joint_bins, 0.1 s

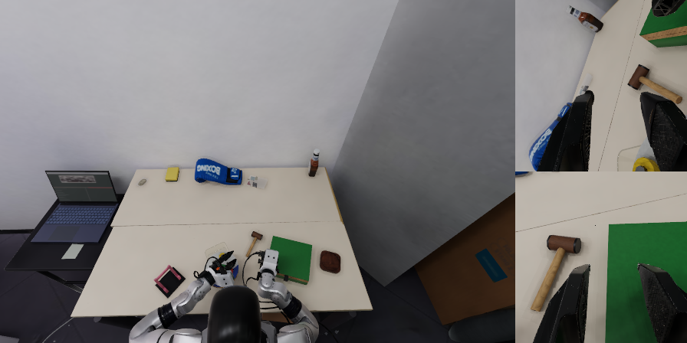R joints -25 -26 30 -33 64 32 -80, 324 -109 107, 89 -17 -42, -22 -97 -8, 36. L joints -21 60 -38 -40 5 19 -1, 293 45 155, 73 -66 -18, -47 -29 -84, 34. Camera -62 -44 1023, 69 -2 -73, -3 -100 0

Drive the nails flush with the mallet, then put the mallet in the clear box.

114 139 126 149 131 128 127 113 140 140 134 138 134 101 138 107
